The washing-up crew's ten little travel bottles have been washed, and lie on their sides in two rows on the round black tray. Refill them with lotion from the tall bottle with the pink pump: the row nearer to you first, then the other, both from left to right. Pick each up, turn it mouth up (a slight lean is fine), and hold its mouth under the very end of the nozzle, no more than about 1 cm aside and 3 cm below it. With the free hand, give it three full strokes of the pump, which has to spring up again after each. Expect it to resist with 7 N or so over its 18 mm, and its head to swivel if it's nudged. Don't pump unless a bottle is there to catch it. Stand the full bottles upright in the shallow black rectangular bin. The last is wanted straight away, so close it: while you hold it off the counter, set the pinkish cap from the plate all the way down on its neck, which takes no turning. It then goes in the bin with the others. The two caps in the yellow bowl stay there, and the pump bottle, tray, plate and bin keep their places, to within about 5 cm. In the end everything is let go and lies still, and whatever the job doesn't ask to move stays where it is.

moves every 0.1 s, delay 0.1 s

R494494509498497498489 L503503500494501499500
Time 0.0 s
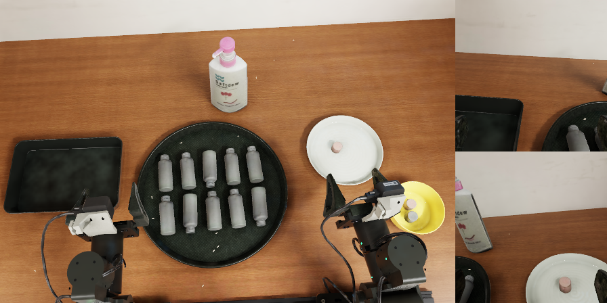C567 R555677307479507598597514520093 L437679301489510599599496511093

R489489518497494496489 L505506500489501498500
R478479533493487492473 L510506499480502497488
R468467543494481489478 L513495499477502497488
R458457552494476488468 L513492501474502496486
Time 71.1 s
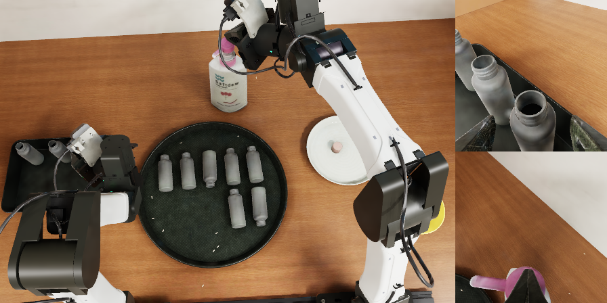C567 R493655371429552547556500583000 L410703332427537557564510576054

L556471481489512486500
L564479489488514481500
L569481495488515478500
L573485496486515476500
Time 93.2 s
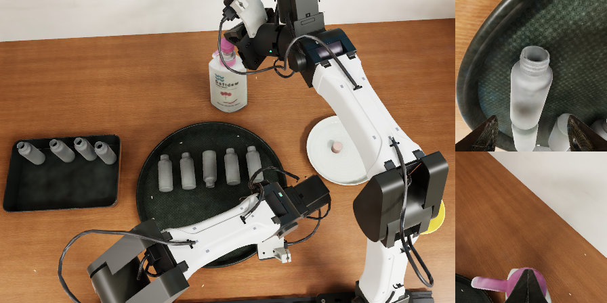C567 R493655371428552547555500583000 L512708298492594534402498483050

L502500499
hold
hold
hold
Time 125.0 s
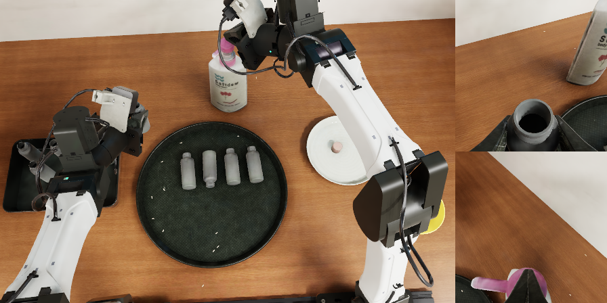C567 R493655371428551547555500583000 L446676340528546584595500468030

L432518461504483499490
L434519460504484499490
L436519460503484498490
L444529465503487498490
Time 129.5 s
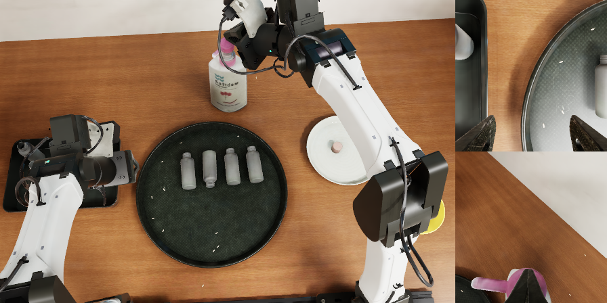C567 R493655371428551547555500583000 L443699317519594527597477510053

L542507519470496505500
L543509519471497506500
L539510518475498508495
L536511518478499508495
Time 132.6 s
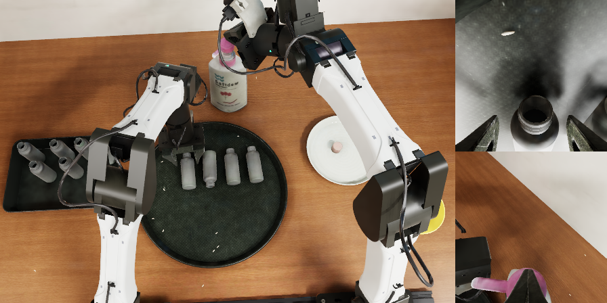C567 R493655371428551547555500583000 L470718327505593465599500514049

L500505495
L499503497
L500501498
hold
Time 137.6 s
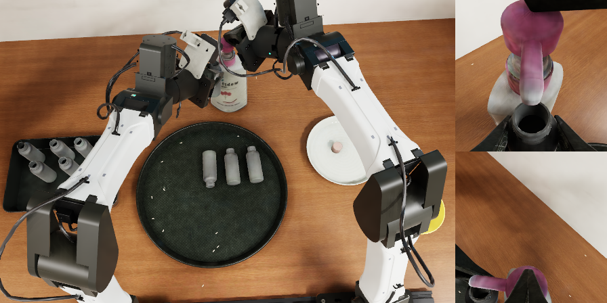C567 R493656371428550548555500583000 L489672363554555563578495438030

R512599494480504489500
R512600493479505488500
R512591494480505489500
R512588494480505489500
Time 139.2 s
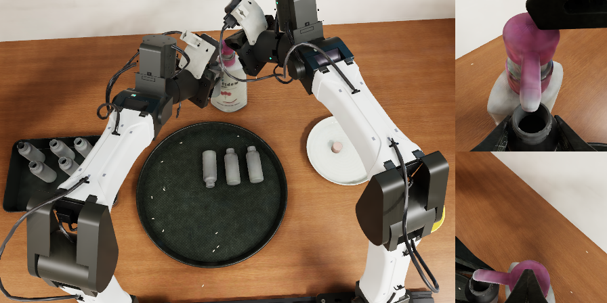C567 R493660370429552547555500583000 L489673363554555563578495438030

R511590496481504490500
R511588496481504490500
R506551499488503494500
R500515502494501498500
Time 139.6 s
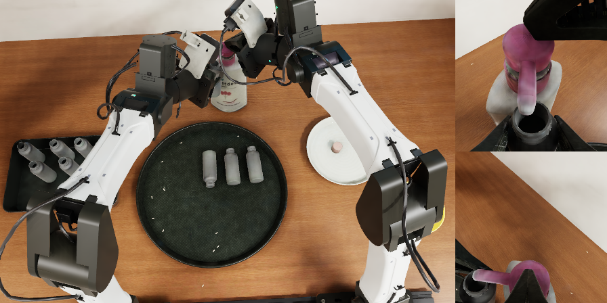C567 R493661371428551548555499583000 L489673363554555563578495438030

R499497502497500499500
R497478503500499501500
R498488504
R498503504
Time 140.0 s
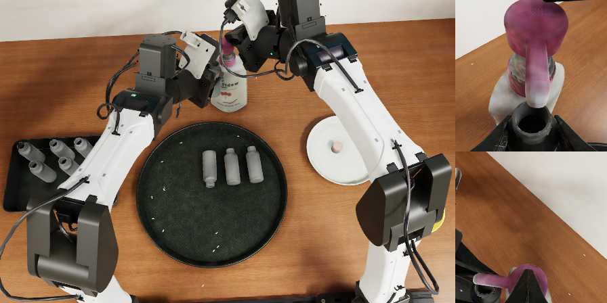C567 R493654370428550548555499583000 L489673363554555563578495438030

R500534504494501497500
R502560504489502495500
R506583501485503492500
R508594499482504491500
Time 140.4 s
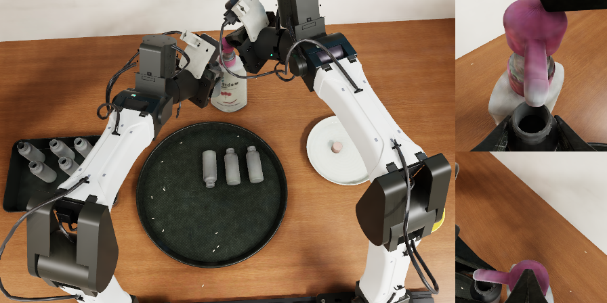C567 R493656370429551548556500583000 L489673363554555563578495438030

R510599495480504490500
R511599494479504489500
R510590495480504489500
R510587495480504489500
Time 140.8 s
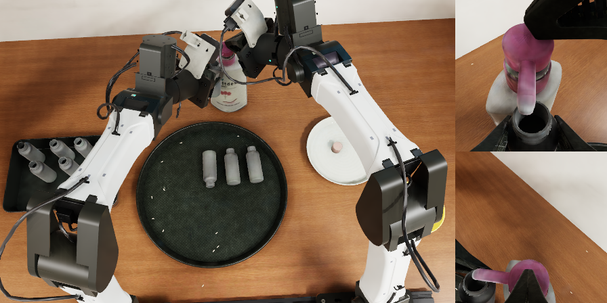C567 R493661371429551548556500583000 L489673363554555563578495438030

R510587495480504489500
R511587495480504489500
R510587495480504489500
R510587495480504490500
R510587495480504489500
R510588495480504489500
R510587495480504489500
R510588495480504489500
R505551499488502494500
R500515502495500498500
R499499502497500499500
R497483503500499501500
R497487503
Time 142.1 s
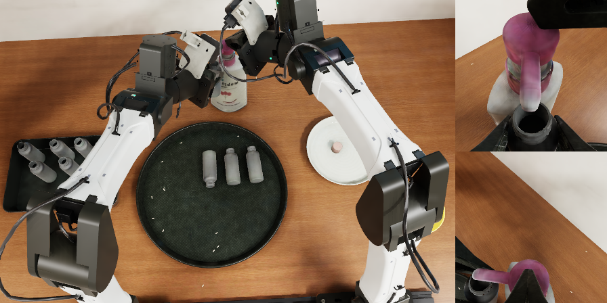C567 R493657370429551548556499583000 L489673363554555563578495438030

R498497502
R497500504 L492500490
R497504505 L483500480
R497510504 L466504465501496500490
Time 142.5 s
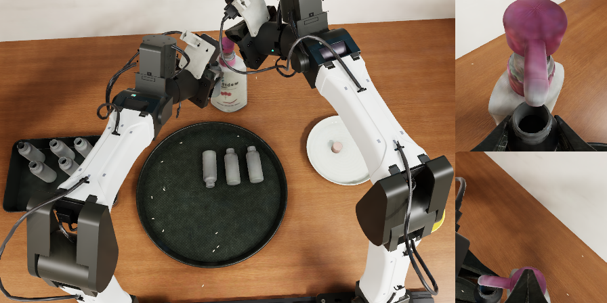C567 R493652370428550548556499583000 L489673362554556563578494438030

R497511504 L451501457504491499490
R497511504 L440499455508485498490
R497511504 L436503456508482498490
R497510504 L432512456506478499490
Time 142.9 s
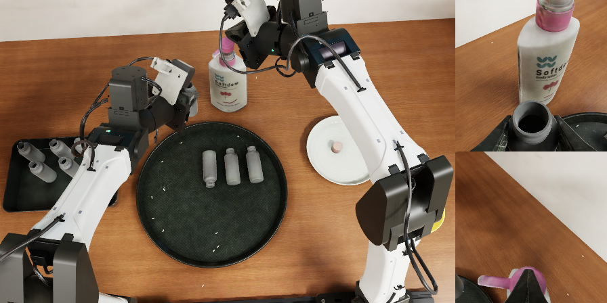C567 R493652370429551548556499583000 L473675350547552571584497447030

R497507502 L430517457505477499490
R498503501 L430518457505476498490
L430517457505476498490
R499498499 L432518456505476498490
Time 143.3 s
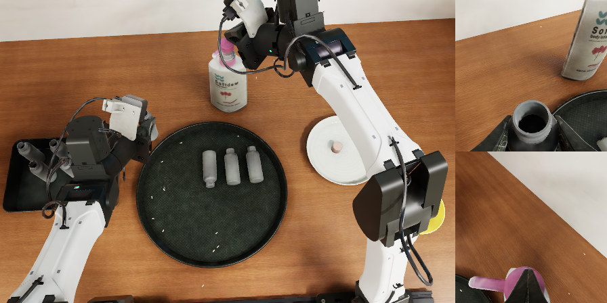C567 R493655371429552548556500583000 L450679337527547584595500469030

L434518456506477498490
L438523459506478498490
L442529461505480497490
L462542474503487497490
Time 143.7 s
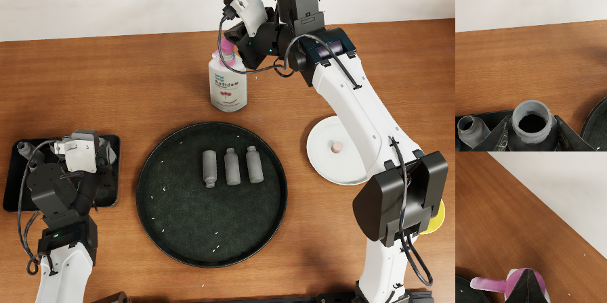C567 R493654371428551547555500583000 L425684324501539592600503498030

L479552485501493496490
L496558494497499495490
L503556496495501494490
L505539498496501496490
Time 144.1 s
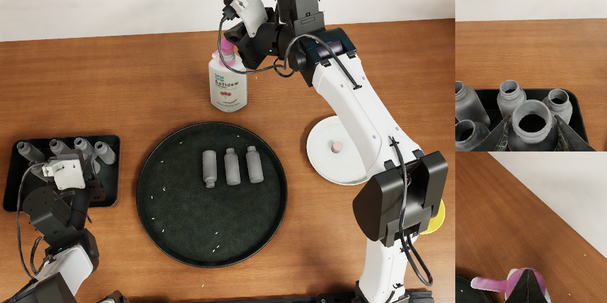C567 R493654371428551547555500583000 L415697322491534594600503508030

L506529498497501496490
L507516496498501497490
L507510494498501497490
L507504494
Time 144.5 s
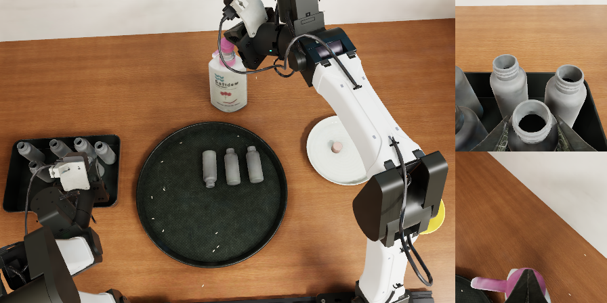C567 R493654371428552547555500583000 L415704324492536593600502508030

L507504494
L507504494
L507504494
L507504494
L505502496
L503499498
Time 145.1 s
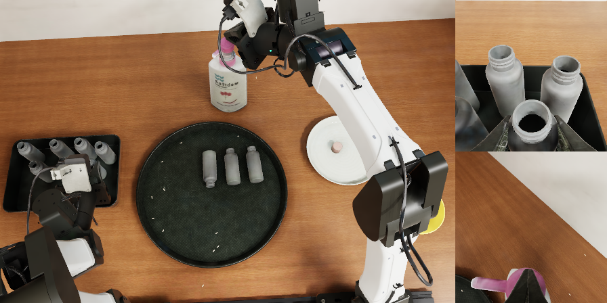C567 R493654371428552547555500583000 L416706322492538592600500508030

L502498499
L501498499
L501498500
L500498500
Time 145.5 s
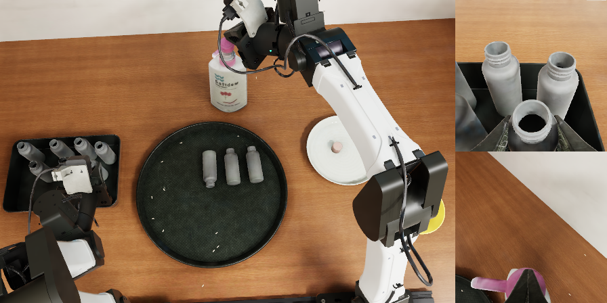C567 R493654371428552547555500583000 L416706322493538592600499508030

L500498500
L499498501
hold
hold
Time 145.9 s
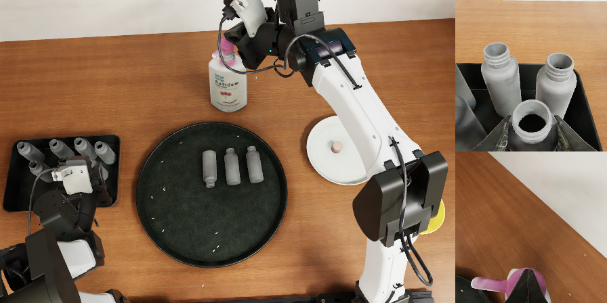C567 R493654371428552547555500583000 L417706322493537592600499507030

hold
L499499501500500500526
L499499501500500500526
L499499501501500500520
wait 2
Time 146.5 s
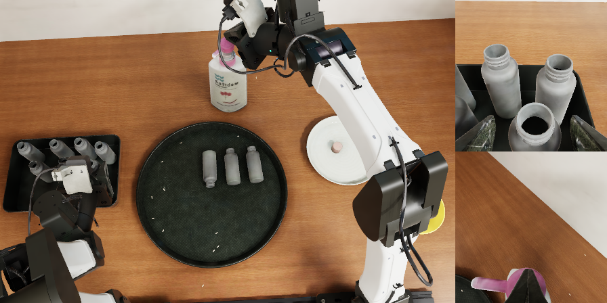C567 R493654371428552547555500583000 L417705322493537593600499507054

L499502500
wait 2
L500492494
L501482488
L508465482497500499500
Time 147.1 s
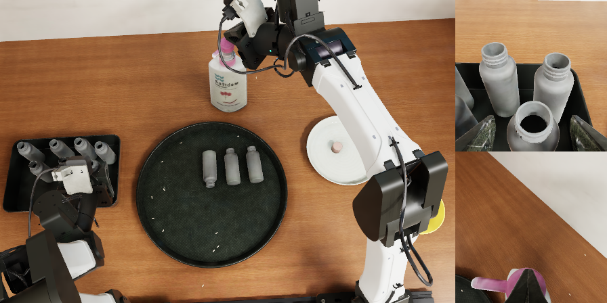C567 R493654371428552547555500583000 L417705321494539592600498507054

L516454479494500499500
L533461492487501497500
L544468509483502496500
L551484514475499495500
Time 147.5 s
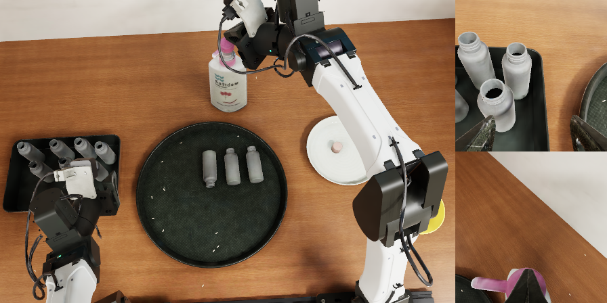C567 R493654371428552547555500583000 L428698314503555583600491502054

L551494513471496496500
L551500515470493498496
L552503515470492500500
L555507515470492502500
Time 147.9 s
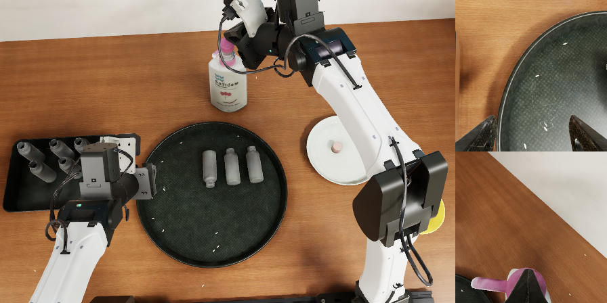C567 R493654371428552547555500583000 L451699316513582555599484499052

L557510516471493504500
L553513516475494507500
L550514515478495508500
L540513513483496509500
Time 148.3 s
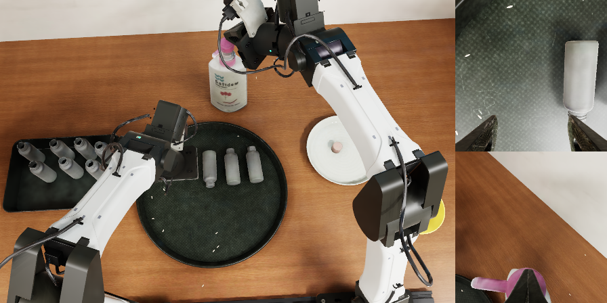C567 R493654371428552547555500583000 L471704319510598520599489504051

L534512512486497508500
L522509509491497507500
L516506507494498506500
L507502505498499505500
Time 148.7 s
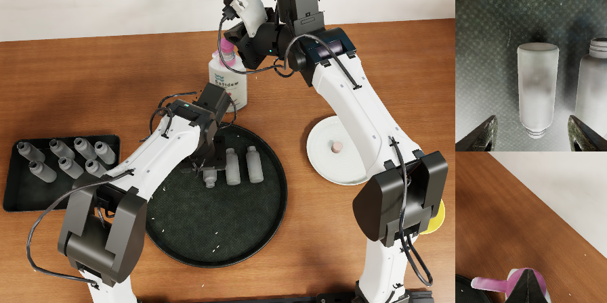C567 R493654371428552547555500583000 L483709322504600502600496507051

L503500504500499504500
L499499503501499504500
L498499503500500504500
L498499502500500504500
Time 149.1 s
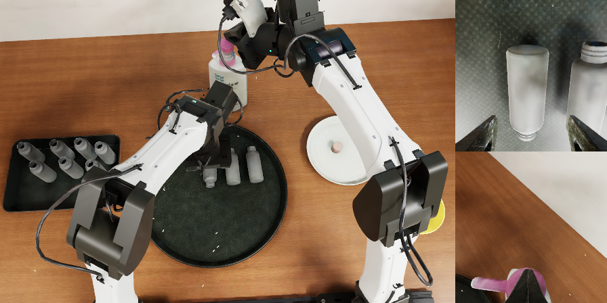C567 R493654371428552547555500583000 L485709323503600501600497508051

L498500502500501504500
L498500501
L498500501
hold
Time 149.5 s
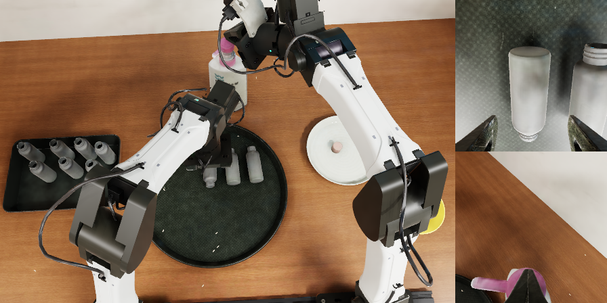C567 R493654371428552547555500583000 L484709323500600501600500508051

hold
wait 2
L500507500500502499500
L500514500500503499500
L499523500500503500500
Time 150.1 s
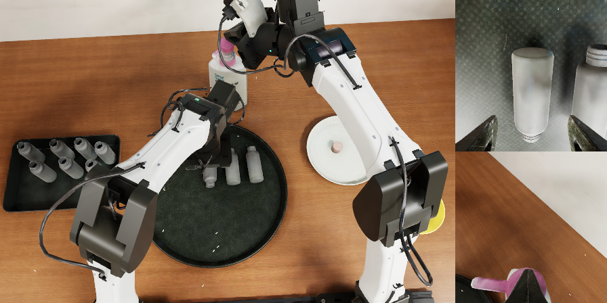C567 R493654371428552547555500583000 L484709324499600501600501508051

L498530497498503500500
L496530493496502501500
L495525493497502501500
L496516493
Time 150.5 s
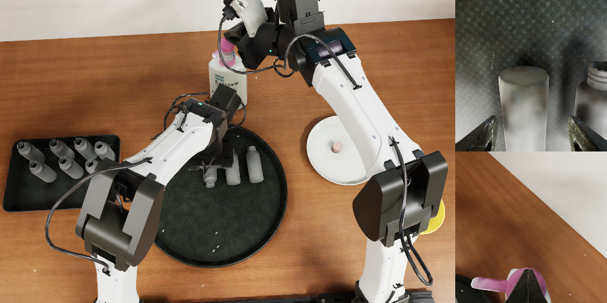C567 R493654371428552547555500583000 L485716325500600503600500506051

L496511493
L495509493
L496509494
L496509493
L496509493
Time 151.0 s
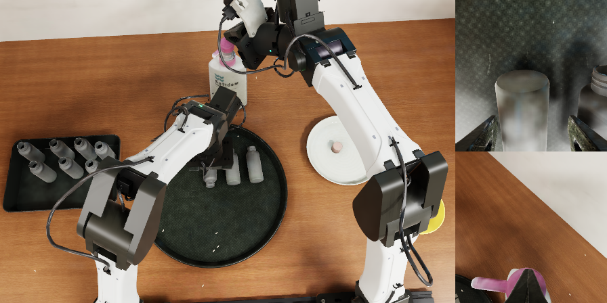C567 R493654371428552547555500583000 L485717325500600503600500505051

L496506494
L498503498
hold
hold
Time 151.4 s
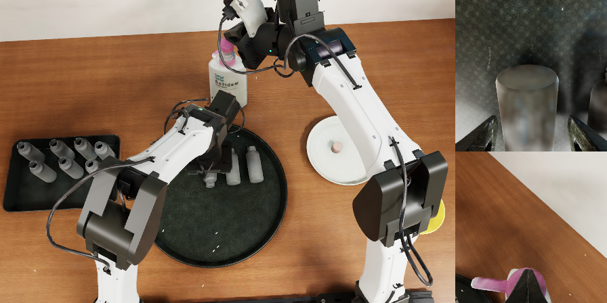C567 R493654371428552547555500583000 L484719323499600501600501504051

hold
hold
L500500499499500500460
L500500499499500500460
L500500499499500500470
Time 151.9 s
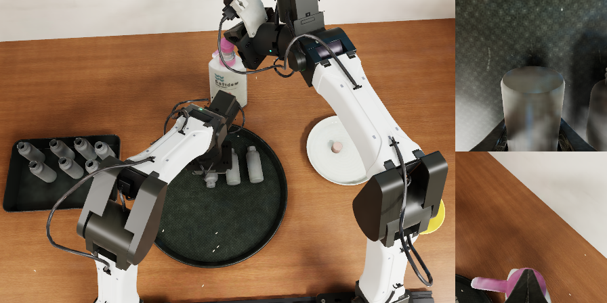C567 R493654371428552547555500583000 L484719323499600501600501504030

L500500500500500500471
L500499500500500500471
L500499500500500500471
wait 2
L500488500
L500477500
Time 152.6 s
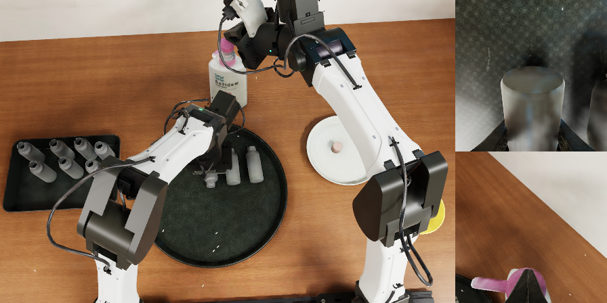C567 R493654371428552547555500583000 L484719323499600501600501504029

L505472489501484499490
L511467483505468498490
L514469472506452498490
L514476461505443499490
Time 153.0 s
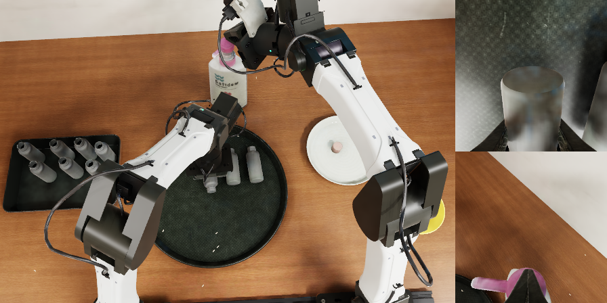C567 R493654371428552547555500583000 L485715318497600497598503519029

L510487461504442499490
L508492464503443500490
L505501476504455500490
L505509486505465499490
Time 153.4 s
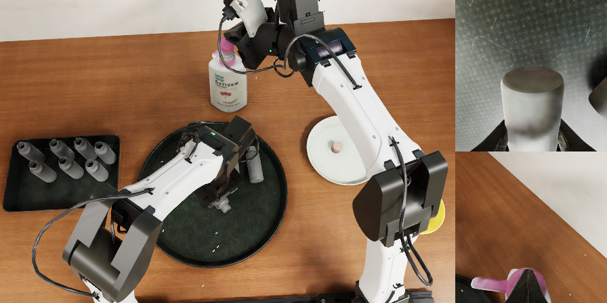C567 R493654371428552547555500583000 L488714305496600496577506564029

L502513494505478499490
L501512497504487499490
L501508501503493500490
L500507500502496500490
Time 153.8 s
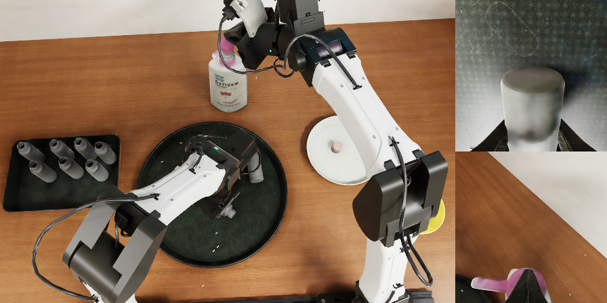C567 R493654371428552547555500583000 L489719302497600498561503579029

L500505500502497501490
L500505500502497501490
L500504500502498501520
L500502500502498501520
L500502500502498501516
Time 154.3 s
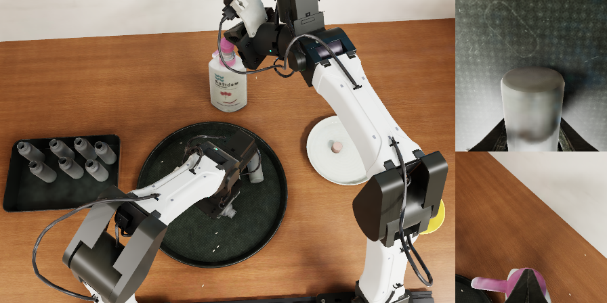C567 R493654371428552547555500583000 L489719303498600498560503580039

hold
L499487500
L499472500
L501464501502515502500
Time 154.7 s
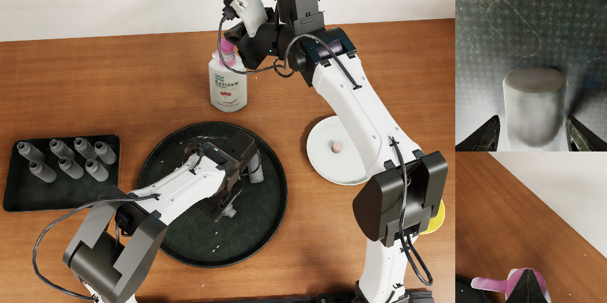C567 R493654371428552547555500583000 L488719301496600496560506580048

L508457509505532500500
L510462511506551501500
L509469510505564502500
L507476508503571504500
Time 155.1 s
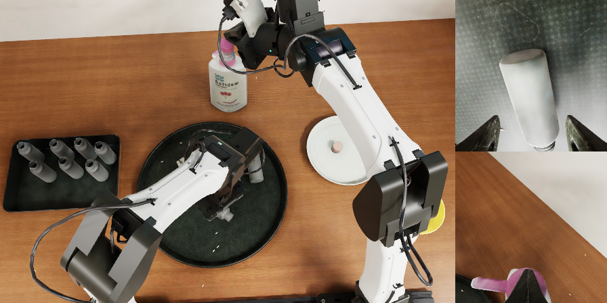C567 R493654371428552547555500583000 L488712300491599494581510558048

L505479508502575505500
L506480508501577505500
L505481508499577507500
L505482508498578508500
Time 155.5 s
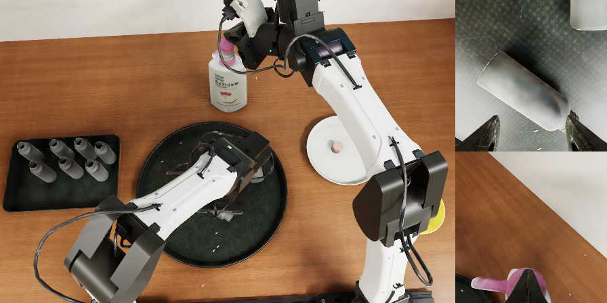C567 R493654371428552547555500583000 L489710298485599498598515490048

L506484508497578508500
L505486507496577509500
L505487507495577510500
L504488506493576512500
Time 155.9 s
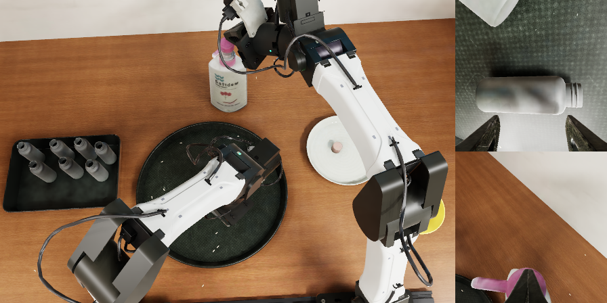C567 R493654371428552547555500583000 L490709297478597505555516418048

L504490505492576513500
L504491505492571513500
L504493505492566513500
L503494504493556512500
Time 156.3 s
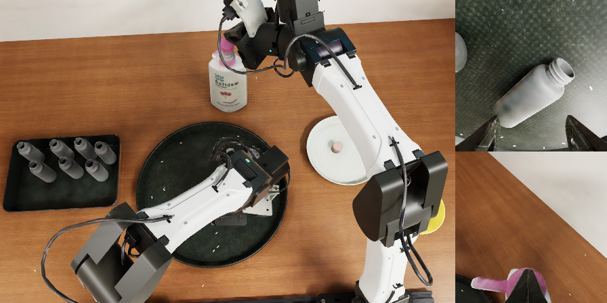C567 R493654371428552547555500583000 L490708297473596511495509401048

L503496504494548510500
L502497503496536508500
L501497502497527506500
L501498502499517504500
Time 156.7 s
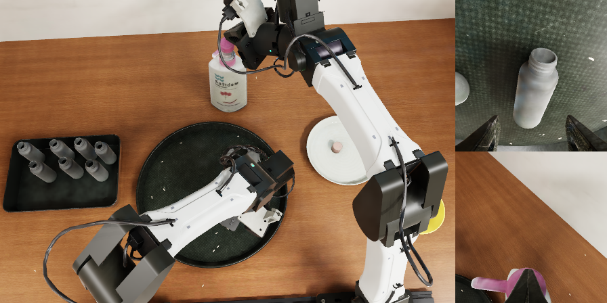C567 R493654371428552547555500583000 L490708298471594515451499413048

L501498501501510502500
L501498501501506501500
L501498500502503501500
L501498501
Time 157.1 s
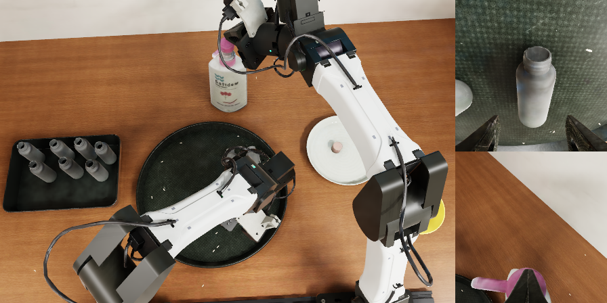C567 R493654371428552547555500583000 L490708298470594516443496418048

L501498501
L501498501
hold
hold
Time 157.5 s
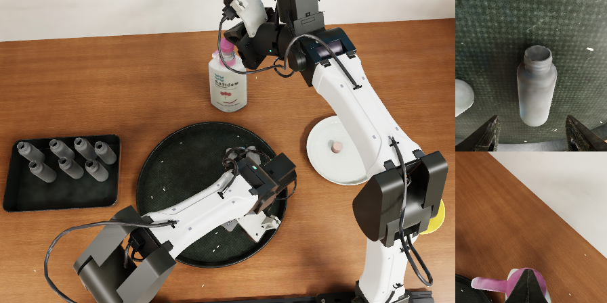C567 R493654371428552547555500583000 L490708298470594518442496419048

hold
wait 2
L500506496500501499500
L500514493
L500521492499502500500
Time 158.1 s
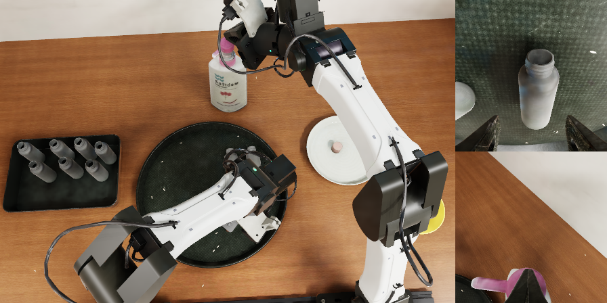C567 R493654371428552547555500583000 L490709298470594519441497419048

L501524495
L501522497
L499522498
L498517498498500502500
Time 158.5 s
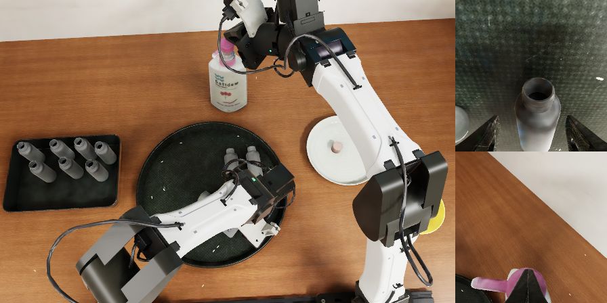C567 R493655371428552547555500583000 L491715297472594521440500420048

L497512498498500502500
L498507498
L498506498
L498506498
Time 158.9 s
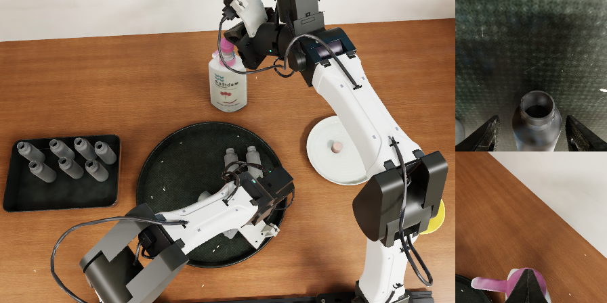C567 R493655371428552547555500583000 L491717297472594521440500420048

L498506498
L499506499
L499504499
hold
hold
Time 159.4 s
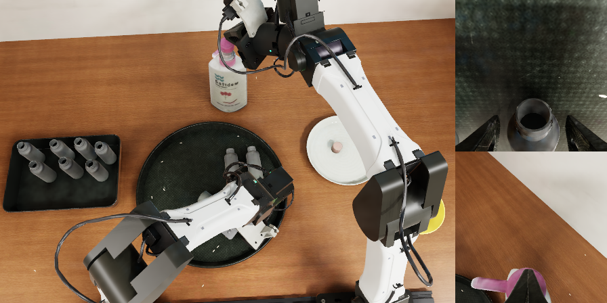C567 R493655371428552547555500583000 L490719296471594519440498420048

hold
L500500500499500500460
L500500500500500500460
L501500500500500500470
